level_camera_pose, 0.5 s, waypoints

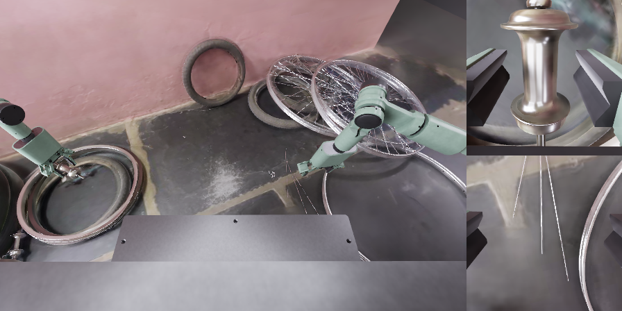R 282 682 393, -3 99 16, 99 0 15, 75. L -662 744 450, 0 100 0, 43 0 90, 47. Base. Camera 878, -1 83 56, 100 1 0
R570670348497599516599500515075 L334686362500600500543500590047 B500500500

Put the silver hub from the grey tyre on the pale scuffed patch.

R570671348497599516599500515075 L383685367505600504562494578002 B500500501
